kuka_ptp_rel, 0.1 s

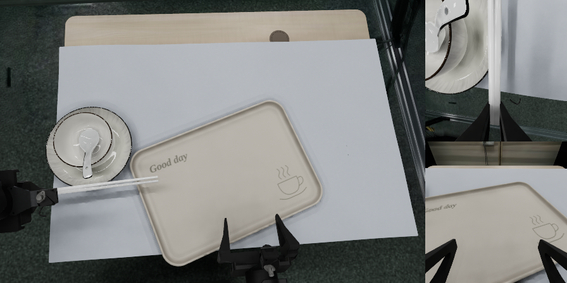R joints 5 6 0 -105 -6 -1 31, 439 -227 76, 93 1 -37, 1 -100 0, 99. L joints 48 -27 -42 65 29 -66 -61, 521 184 68, 19 -24 -95, -98 -6 -18, 10. Camera 470 -115 685, 22 -7 -97, -7 -100 6

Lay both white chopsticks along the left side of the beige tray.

L: PTP_REL {A1 -0.13, A2 0.04, A3 -0.01, A4 0.53, A5 0.22, A6 0.30, A7 -0.28}
L: GRIP(0.0)
